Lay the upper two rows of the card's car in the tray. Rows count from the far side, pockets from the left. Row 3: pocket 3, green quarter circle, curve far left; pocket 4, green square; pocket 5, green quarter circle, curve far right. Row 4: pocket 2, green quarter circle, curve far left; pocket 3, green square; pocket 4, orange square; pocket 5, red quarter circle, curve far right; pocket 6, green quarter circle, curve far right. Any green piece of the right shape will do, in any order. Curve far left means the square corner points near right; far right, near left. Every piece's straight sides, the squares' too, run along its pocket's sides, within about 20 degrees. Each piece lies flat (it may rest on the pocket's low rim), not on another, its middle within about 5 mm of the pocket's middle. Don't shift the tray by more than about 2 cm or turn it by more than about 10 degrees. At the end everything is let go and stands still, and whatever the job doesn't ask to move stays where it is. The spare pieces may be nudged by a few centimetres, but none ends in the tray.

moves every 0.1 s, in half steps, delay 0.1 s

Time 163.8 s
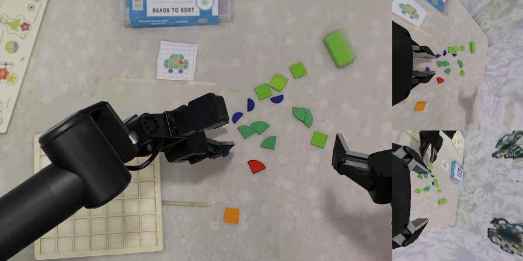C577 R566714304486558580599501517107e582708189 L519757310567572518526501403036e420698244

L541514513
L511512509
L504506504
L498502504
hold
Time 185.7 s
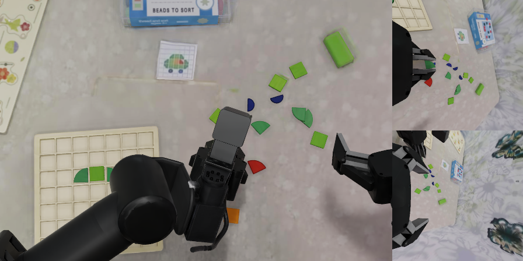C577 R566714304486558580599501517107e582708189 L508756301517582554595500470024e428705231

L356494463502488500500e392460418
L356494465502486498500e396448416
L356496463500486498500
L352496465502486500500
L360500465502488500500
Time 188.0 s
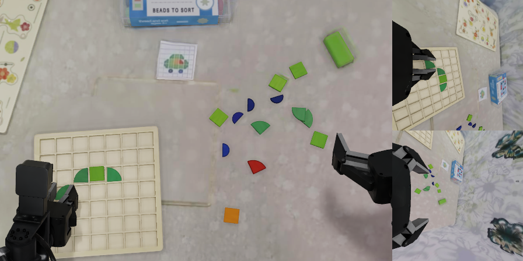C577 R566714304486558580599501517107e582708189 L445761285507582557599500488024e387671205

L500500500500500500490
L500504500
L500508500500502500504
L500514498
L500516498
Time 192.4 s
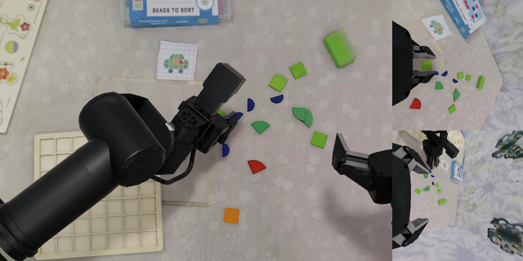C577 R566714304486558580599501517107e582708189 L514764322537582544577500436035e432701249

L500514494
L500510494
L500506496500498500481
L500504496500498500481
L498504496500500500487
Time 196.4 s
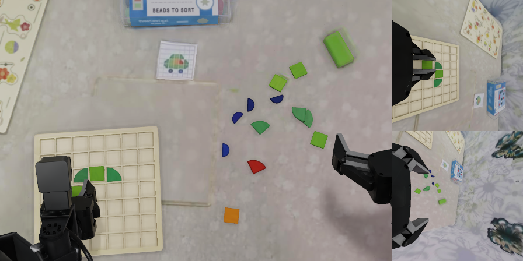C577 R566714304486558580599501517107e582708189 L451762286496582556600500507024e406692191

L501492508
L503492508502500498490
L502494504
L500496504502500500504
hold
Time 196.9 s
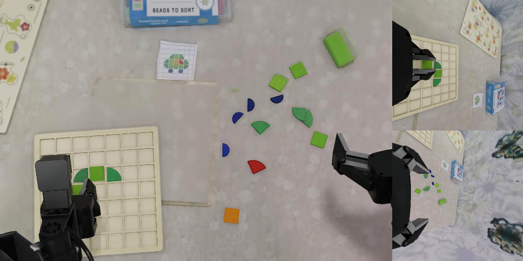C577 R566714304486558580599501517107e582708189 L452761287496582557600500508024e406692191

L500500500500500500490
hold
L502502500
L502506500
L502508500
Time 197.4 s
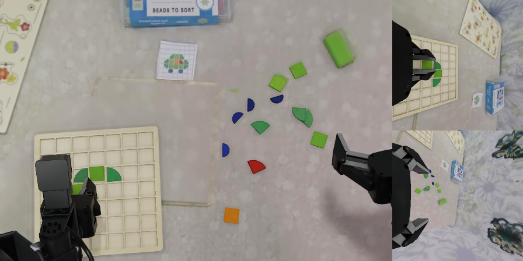C577 R566714304486558580599501517107e582708189 L452762287496582557600500508024e406692191

L500510498
L500508500
L500506500
L500504500500500500514
L500502500500500500513
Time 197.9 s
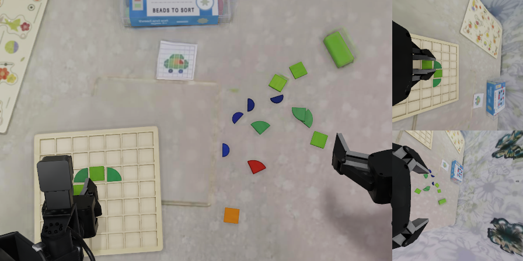C577 R566714304486558580599501517107e582708189 L452763287496582557600500507026e407693191

L500502498500500500510
hold
hold
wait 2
L500488500
L500476500
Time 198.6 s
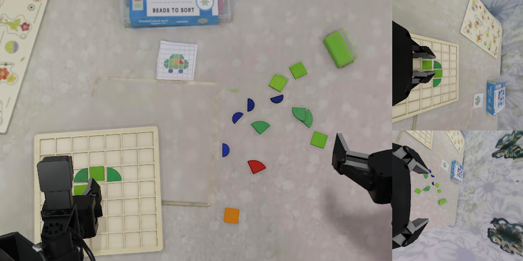C577 R566714304486558580599501517107e582708189 L452763287496582557600500508036e407693191

L508466501
L514466499500502500500
L553474494500506500500
L583480492502508500500
L621486485502510498500
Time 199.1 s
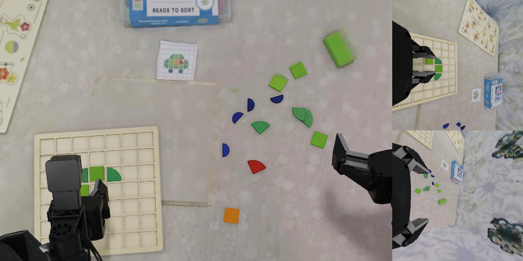C577 R566714304486558580599501517107e582708189 L458757285496582557600501506036e409695191

L638492484500510498500
L648496481500512496500e597558511
L644498483502512498500e602550510
L644502479500512498500
L646506481500512498500
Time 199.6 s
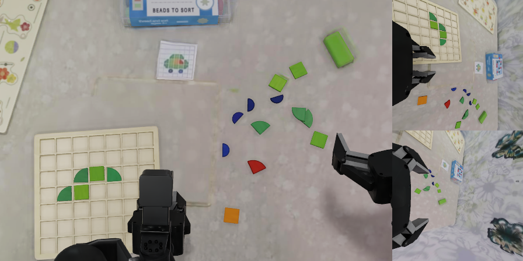C577 R566714304486558580599501517107e582708189 L496756280502582558600501496036e432708194

L626510483500510498500
L609514484498510498500
L567512491
L534510497
L510508501
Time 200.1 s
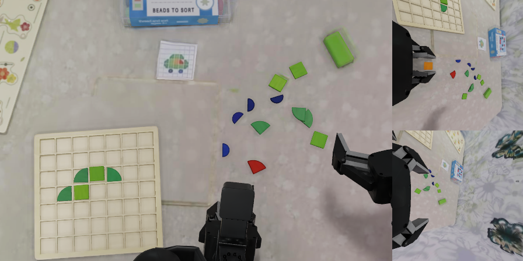C577 R566714304486558580599501517107e582708189 L518759276506582557600499490036e447712198

L504504502e489502519
Le487502519
L498498506
hold
hold
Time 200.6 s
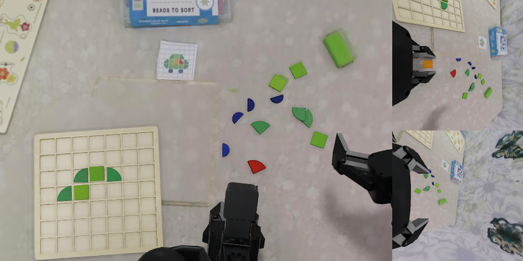C577 R566714304486558580599501517107e582708189 L519760277506582557600500490036e446713200

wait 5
L498508500
L498516500500502500500
L498526500
L498528500
L498524498e485500517
L498518498e485500519
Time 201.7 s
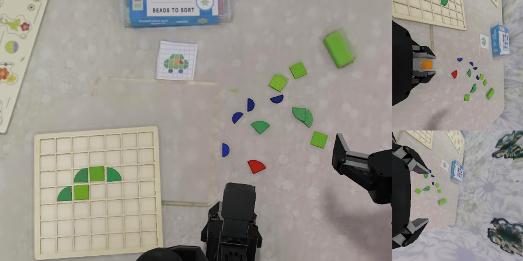C577 R566714304486558580599501517107e582708189 L518764277507582557599499490036e445713201

L500512502
L502508500
L502504498500502500481
L500504498500502500481
L500504498500500500487
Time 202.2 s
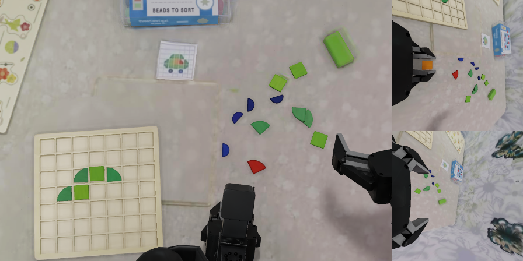C577 R566714304486558580599501517107e582708189 L518766277507582557599499489027e443713203

L500504498500500502493e493500510
L500504496500500502493e493500510
L500504498500502500493
L498504496
L498504496
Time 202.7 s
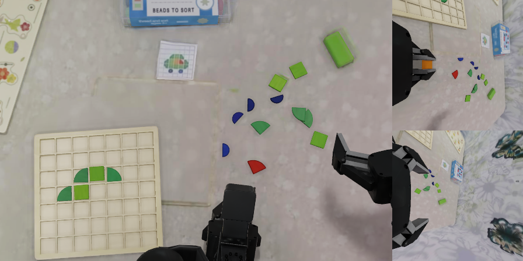C577 R566714304486558580599501517107e582708189 L519766277507582558599499489024e442713204

L498504498
L498504498
L498504498
L498504498
L498504498
L498504498
L498504498
L498486498
L498468498
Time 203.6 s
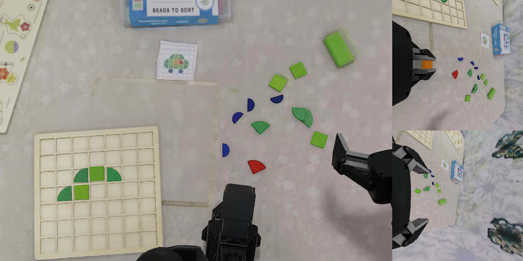C577 R566714304486558580599501517107e582708189 L518766277507582557599500489024e442713204

L492450505
L483444509502498498490
L437458517502492498490
L400470523502490498490
L370482528502488500490
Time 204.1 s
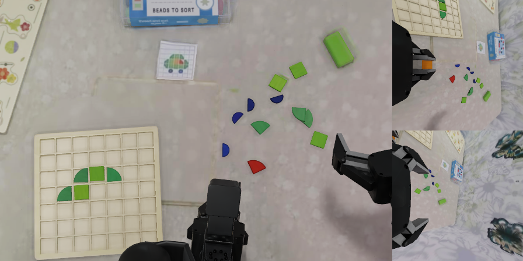C577 R566714304486558580599501517107e582708189 L509757278505582556600500491024e436711203

L363488530502486498504e422464464
L355496531502486500490e425458460
L354502527502486500493
L364506528502486502493
L374512525502488502493
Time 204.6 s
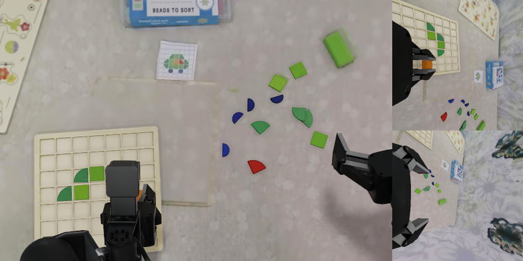C577 R566714304486558580599501517107e582708189 L474758285500582557600500501024e415701197

L419516516502492500490
L453516509
L488508503
L496502504e507504492
L502498504e509506493
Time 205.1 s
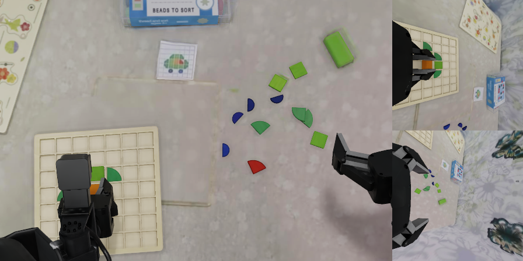C577 R566714304486558580599501517107e582708189 L459762287496582557600500506024e407694195

L502498502
L504496504
L504496502
L504494504
L504494504
L504494502
L504496502
hold
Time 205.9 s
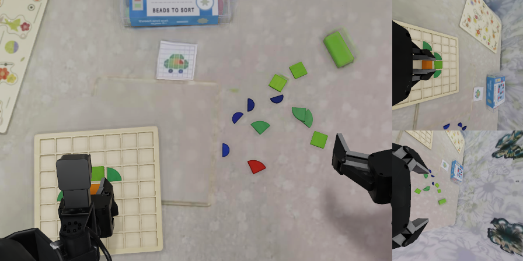C577 R566714304486558580599501517107e582708189 L459762287497582557600500506024e408695194

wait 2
L500502502
L500506502
L500508500
L500510500
L500508500
L500506500
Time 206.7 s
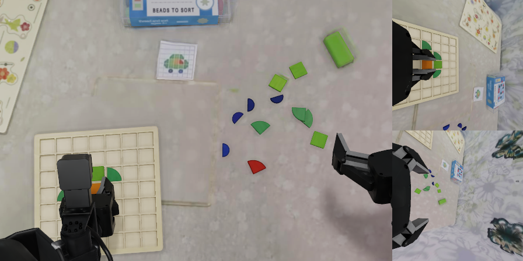C577 R566714304486558580599501517107e582708189 L459763288497582557600500506024e408695194

L500504500500500500514
L500502500500500500513
L500502500500500500510
hold
hold
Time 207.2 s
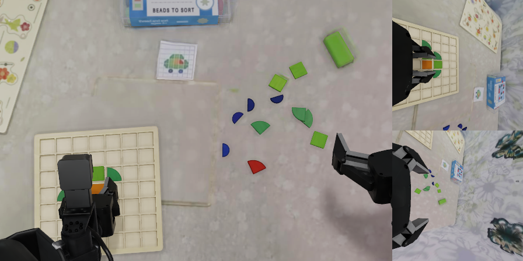C577 R566714304486558580599501517107e582708189 L459763288497582557600500506035e409695194

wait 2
L500488500
L500474500
L508466501500504500500
L516468501500508500500
L553474510500526500500
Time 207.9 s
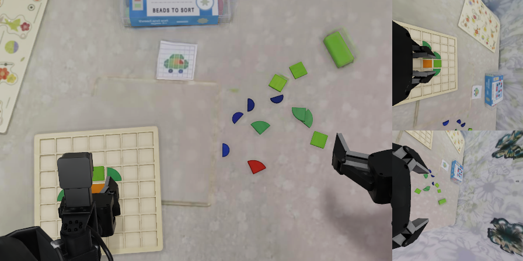C577 R566714304486558580599501517107e582708189 L460759287498582557600500504036e408695196

L587480517500544500500
L623486523502558500500
L638492526502566500500
L644496527502568500500
L642494531504568500500e555526616
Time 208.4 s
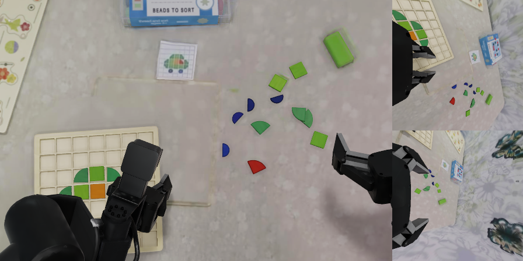C577 R566714304486558580599501517107e582708189 L492756292527582550588499453036e414700217

L644500529502570500500e563514623
L644504527502568500500
L624508525502560502500
L605512520502552502500
L563512515502532502500
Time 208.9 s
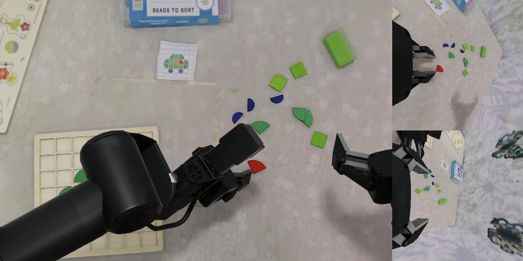C577 R566714304486558580599501517107e582708189 L524758296550582529552498415036e426701243

L529512508502516502500
L510510503502506502500
L502506500
hold
hold
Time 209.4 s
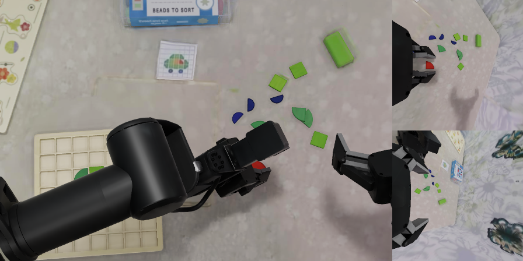C577 R566714304486558580599501517107e582708189 L530760298552582524542500409036e431699251

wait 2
L498510500
L498518498
L498526496
L498530494
L498524494
